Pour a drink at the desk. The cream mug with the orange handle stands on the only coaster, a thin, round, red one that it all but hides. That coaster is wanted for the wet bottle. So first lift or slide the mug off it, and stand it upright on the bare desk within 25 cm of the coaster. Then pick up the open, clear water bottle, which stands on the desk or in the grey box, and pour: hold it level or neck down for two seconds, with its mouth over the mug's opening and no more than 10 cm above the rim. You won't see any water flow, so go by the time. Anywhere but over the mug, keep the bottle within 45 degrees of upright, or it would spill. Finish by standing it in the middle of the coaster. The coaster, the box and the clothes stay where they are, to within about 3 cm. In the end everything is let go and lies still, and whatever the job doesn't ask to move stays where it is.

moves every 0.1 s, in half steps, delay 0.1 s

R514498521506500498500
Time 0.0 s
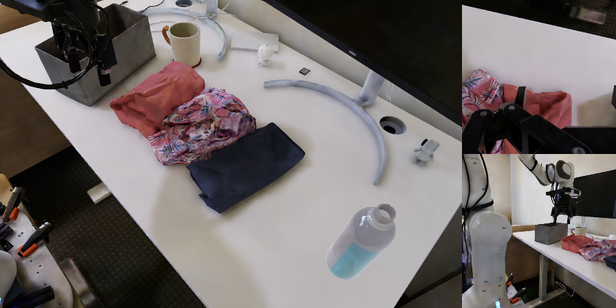C551 R431609383495597477416508554088e364520304

R529498540509500495500
R546496564514500493491
R556494580518500491491
R559494581519500493494
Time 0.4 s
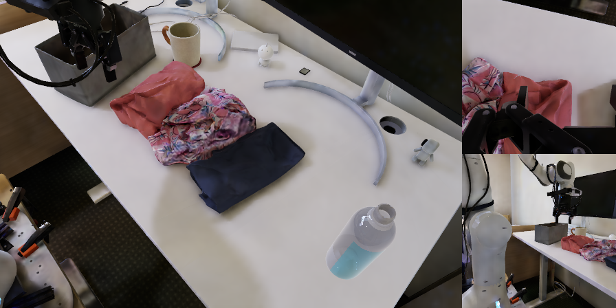C551 R435609388498598482416508554082e366520306

R562494584519502493494
R563492586519502493493
R566492589521502493500
R567492591521502493494
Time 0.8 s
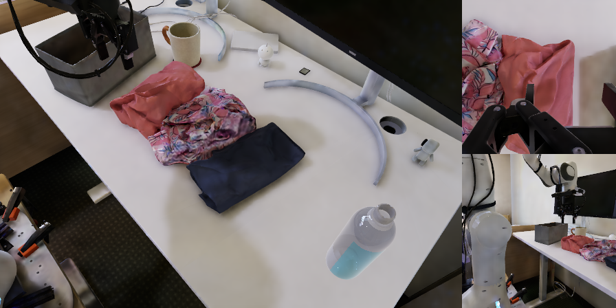C551 R443609400503600491416507554073e370521310

R567492591521502494494
R566492589521502494500
R567492591521502494494
R567492591521502493494
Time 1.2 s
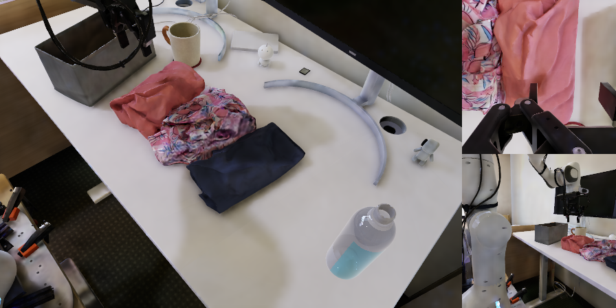C551 R452608412508600501416506555065e375521316

R567492591521502493500
R567492591521502494494
R567492591523502494494
R568492590523502494500
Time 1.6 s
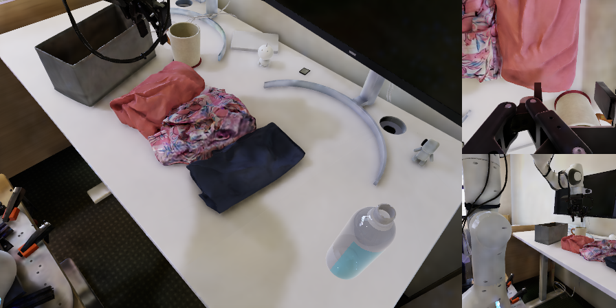C551 R460607424513599511417504555056e381523322

R568492588521500493495
R563492581519500493495
R556492573517500494500
R540494554512500498500
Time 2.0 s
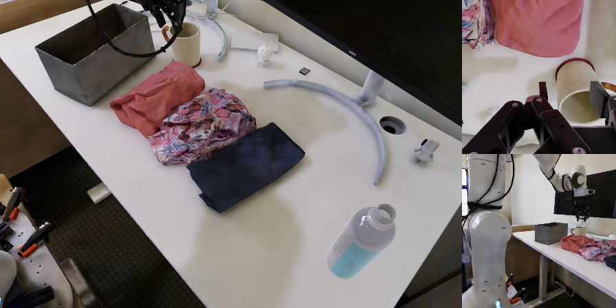C551 R468606436517596521417503556049e386525327

R535494545510500499500
R532492542510500499500
R531492538509498497500
R527494535509498497500
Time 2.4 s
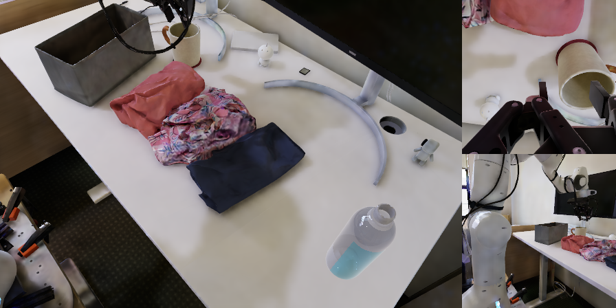C551 R473606442519595525417502556049e389527331

R523494530508498499500
R523494528508498499495
R520494527508498499495
R522494526508498497500
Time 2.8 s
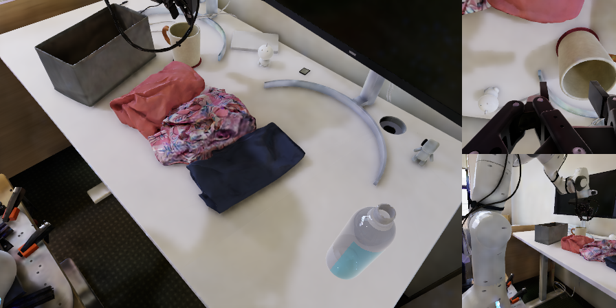C551 R475606445520594528417501556045e390528332

R521496524506498498500
R518496519
R514496514
R510496511
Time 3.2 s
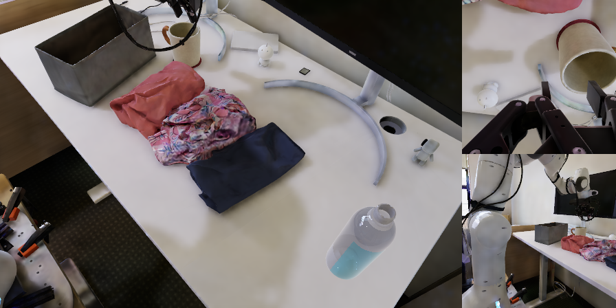C551 R477606447521593529418501557044e392529333

R510496509
R507496508
R507496508
R506496506
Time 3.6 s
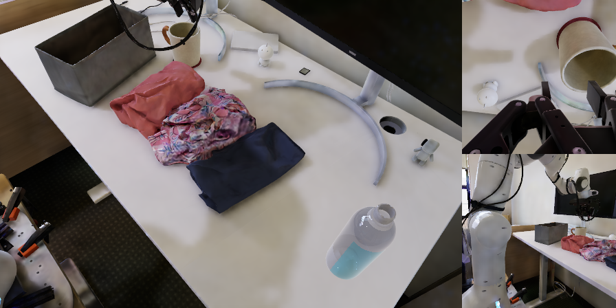C551 R477605448521593530417501556044e392529334

R506498504
R504500501
hold
hold
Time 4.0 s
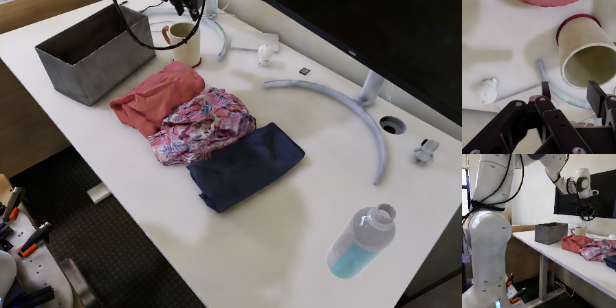C551 R478605449521593531417500556044e392530334

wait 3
R500520506
R502540512
R503566520
R502584525
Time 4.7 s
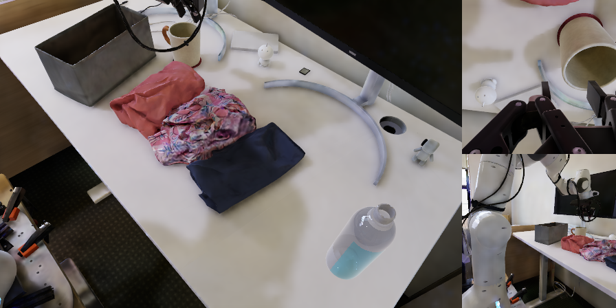C551 R479608449521593531417500556044e393531335

R499570520
R498564518
R498552513
R498542511
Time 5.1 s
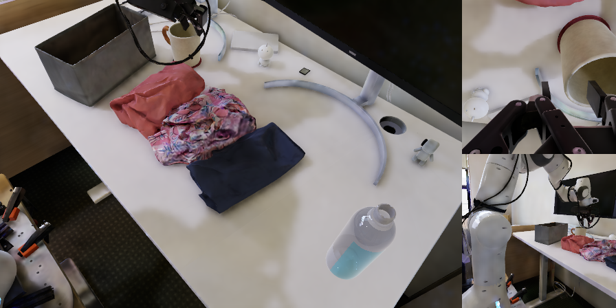C551 R480619453520593531417499555044e397534339

R500538511
R499534509
R501528508
R501524508
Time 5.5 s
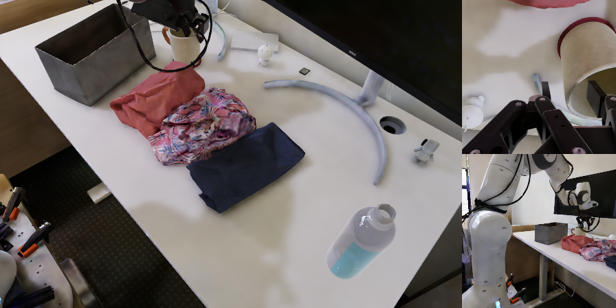C551 R480624454520593531417499555044e399536342

R500516506
R500514506
R503514508
R503516508
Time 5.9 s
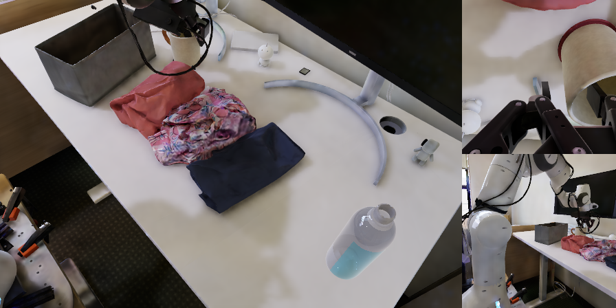C551 R481627455520593532417499555044e400537343

R503514508
R502510506
R500506506
R499502504
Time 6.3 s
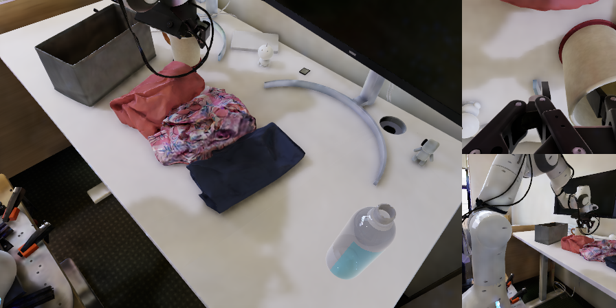C551 R481629456520593532417499555044e400538343

hold
hold
hold
hold
hold
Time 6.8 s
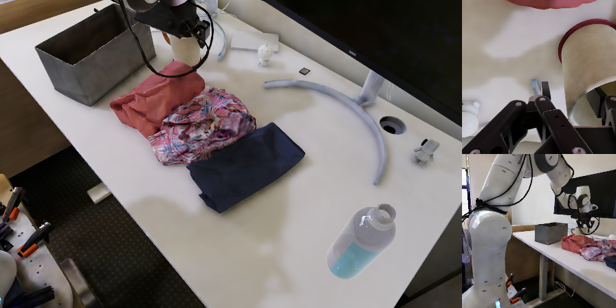C551 R481629456520593531416500555044e400538344

hold
hold
hold
hold
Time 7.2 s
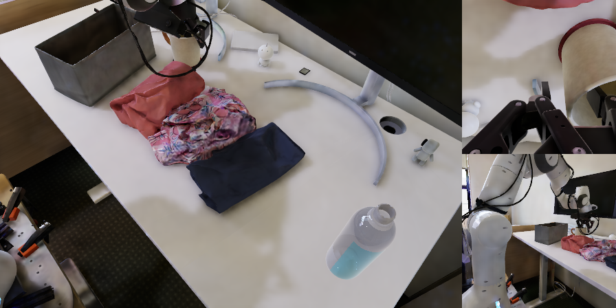C551 R481629456521593531417500556044e400538344

hold
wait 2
R500500500500500500460
R500500500500500500460
R500500500500500500460
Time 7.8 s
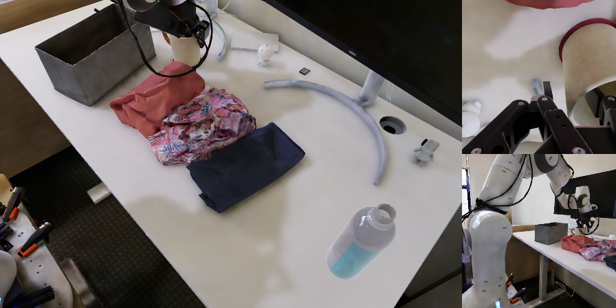C551 R481629456521593531417500556036e400538344

R500500500500500500469
R500500500500500500478
R500500500500500500487
R501500497500500500491
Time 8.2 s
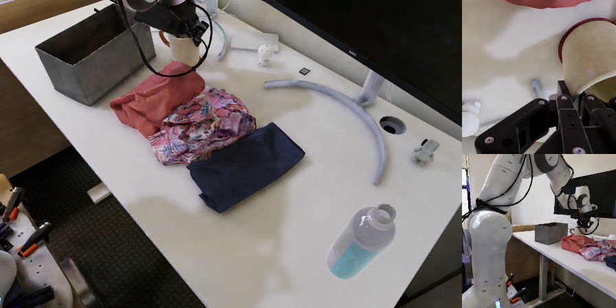C551 R481629456521593531417500556009e400538344

R501500497500500500491
R501500497500500500491
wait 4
R502474499
R503448501
R525428498500502500491
R543414495500504500491
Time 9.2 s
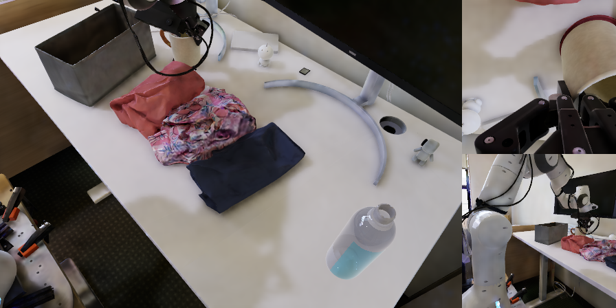C551 R482628456522593531417501556009e400538344

R560426477499508503491
R569446462499508503491
R569466454499508503491
R568478452501508504491
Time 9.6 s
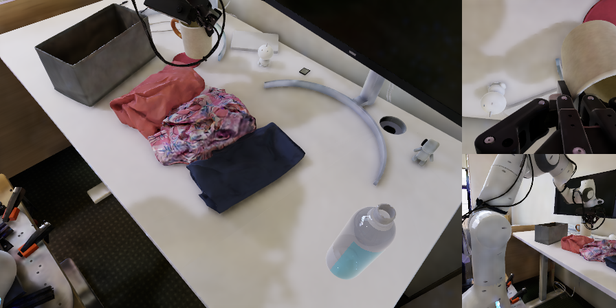C551 R492619452524592529420502561009e402538343

R566482453501506504491
R559482458501506504491
R557480456502504506491
R557478456502504506491
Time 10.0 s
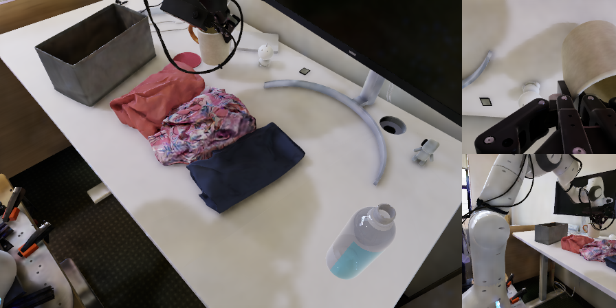C551 R504618443527592527425503566009e405539341

R552478460502504506491
R549496464502504506491
R539512473
R528520484502500506491
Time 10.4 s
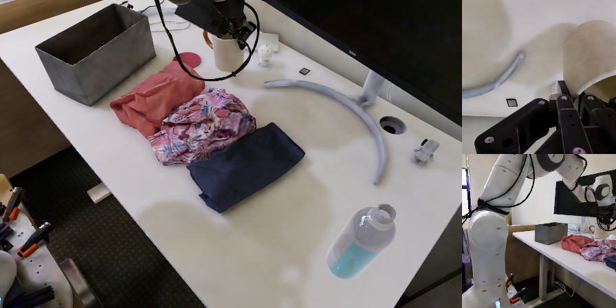C551 R514618435528593525428503570009e407539340

R516526496
R506524506505496502491
R501520515507496502491
R498510513507496502491
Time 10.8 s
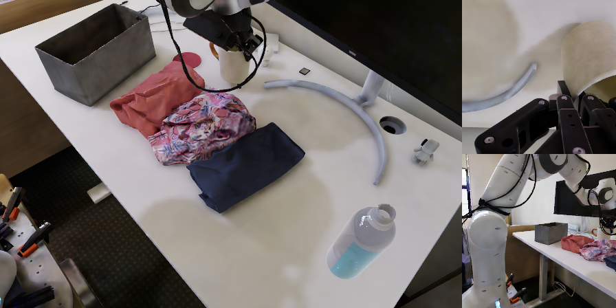C551 R517624431527593524430503571009e410541340

R496506512507496502491
R493504511506494500491
R493502509506494500491
R492506507504494501491
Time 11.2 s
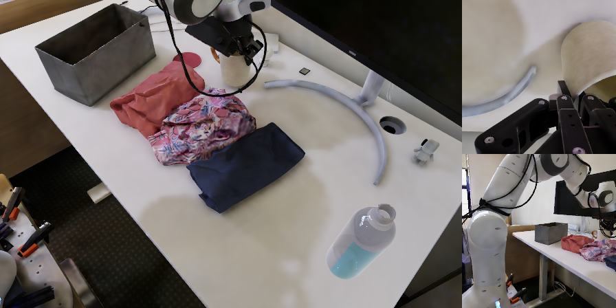C551 R518628432527593524430502571009e411543341

R490506508505496502491
R490506508505496502491
R492500507504496501535
R490500508505496502535
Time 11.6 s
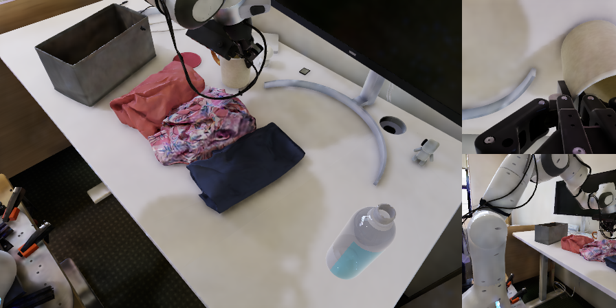C551 R518629432527593524429502571010e412543341

R489500506505496502533
R489500506505496502525
R489502504505496502516
R487502505503496503507
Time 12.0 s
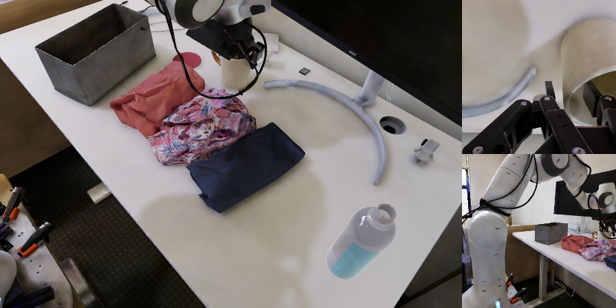C551 R518629433528593525430502571040e412543341

R488502502
R490502501
R492500501
R494498500
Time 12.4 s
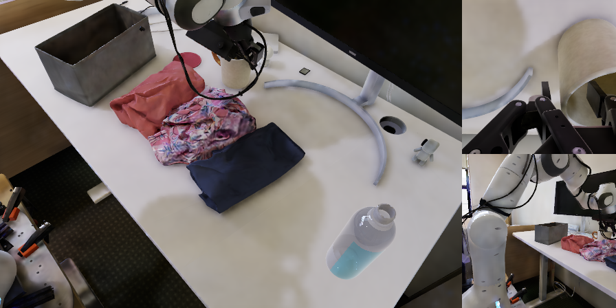C551 R517630433526593526429501570044e412543341

R494496500
R496496499
R497496497
R499496496
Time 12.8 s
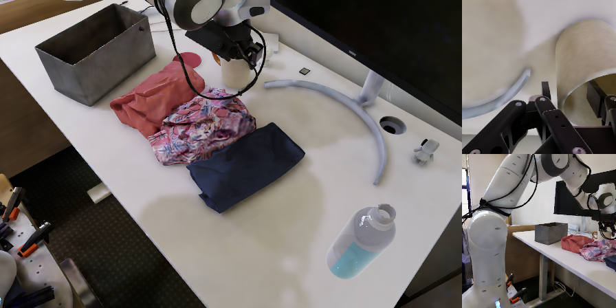C551 R517630433526593526428500570044e411543341

R499498496
hold
hold
hold
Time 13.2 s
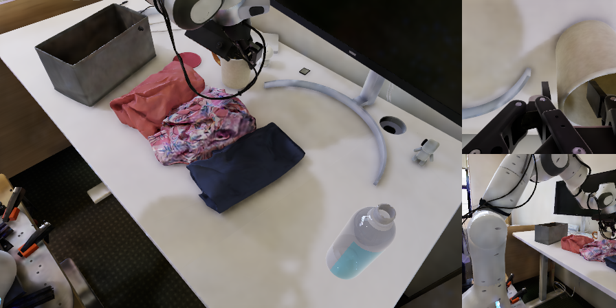C551 R517629433526593527428500570044e411543341

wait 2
R499474498
R499448498
R500414481501500497500
R499392462499502498500
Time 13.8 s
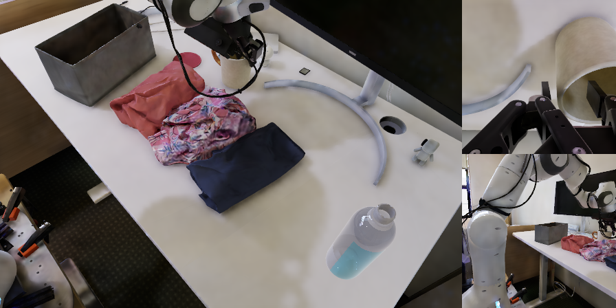C551 R517626433527592527428500570044e410541340

R504412433501506497500
R505442413501508497500
R507474400501510497500
R502494423499506498500
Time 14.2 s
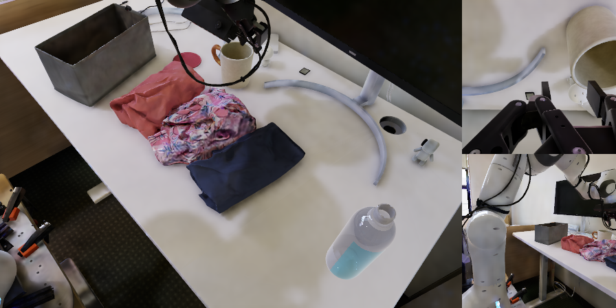C551 R519612425530591528430501572044e406536334

R505496424502508495506
R507494423504508492506
R511490411506510492506
R506490428502508495500
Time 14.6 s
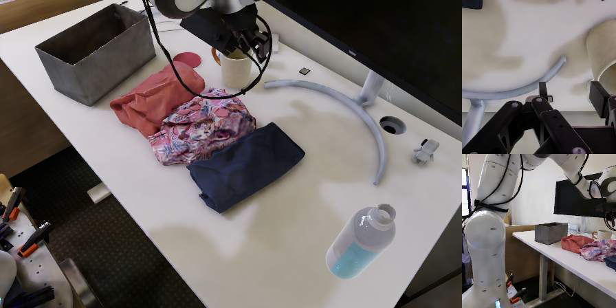C551 R520611413534590528433502575050e402532329

R507488423504508494500
R508486421504508492500
R511484411506508492500
R509488429504506494500
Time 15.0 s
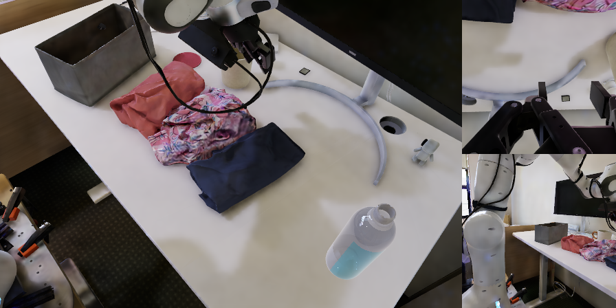C551 R522610401538588528437503577050e399529324

R508486427504508494506
R511486424504508492506
R514486414506510492500
R512488432504508494500
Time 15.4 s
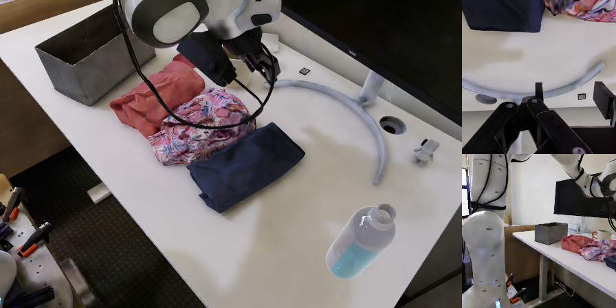C551 R524608390542586528440503580056e395526320

R510488428504508492500
R512486426504508492500
R515486416506508492500
R512488432504506494500
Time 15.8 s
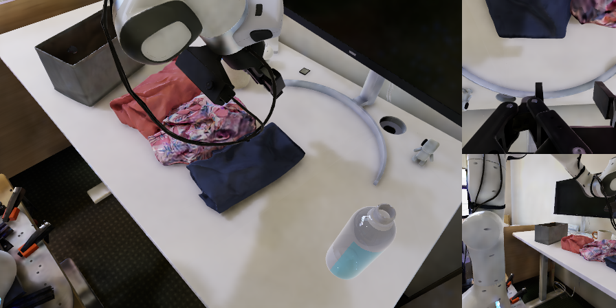C551 R526607378546584528444503583056e392525316

R513486429504506492507
R516486426506508492507
R519486417506508492500
R514488433504506492500
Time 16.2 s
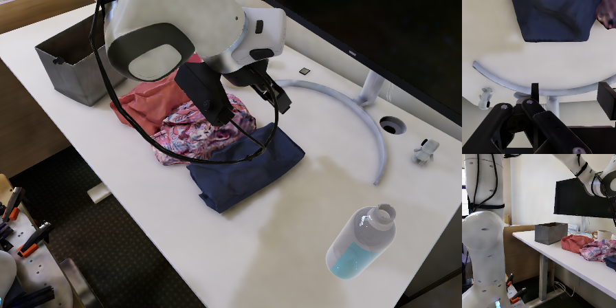C551 R528606367550582528447503585064e389524314

R514488431504508492500
R515486429504508492500
R519486417506508492500
R517488434504506492500
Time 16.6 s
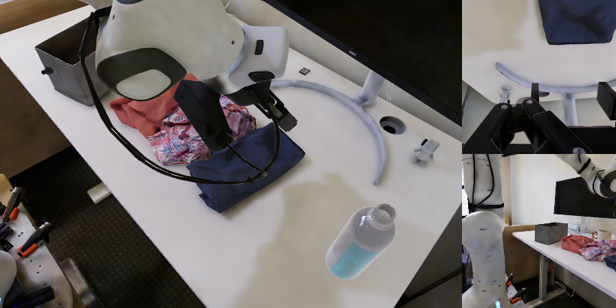C551 R530605355554579527451503587063e387523311

R518488432504506492507
R517488430504508492507
R520488419506508492505
R518488436504506492500
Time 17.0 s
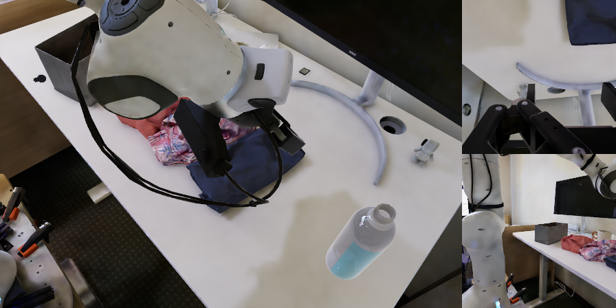C551 R532605343558577527455503589071e386522309

R519488434504506492505
R522488431503506490505
R524490419505508490500
R519490436504506492500
